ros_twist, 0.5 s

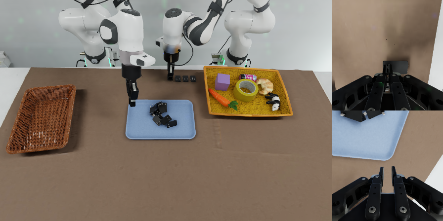R 479 -159 153, 44 -4 -90, 86 30 41, 19. L 208 12 30, 9 0 -100, -100 2 -9, 6. Camera 1033 -45 868, -58 3 -81, 2 100 2

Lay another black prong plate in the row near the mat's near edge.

right_twist: {linear: {x: 0.000, y: 0.000, z: 0.001}, angular: {x: 0.00, y: 0.00, z: 0.00}}
right_gripper: {position: 0.018}
left_twist: {linear: {x: -0.001, y: 0.001, z: -0.003}, angular: {x: 0.00, y: 0.01, z: 0.00}}
left_gripper: {position: 0.000}
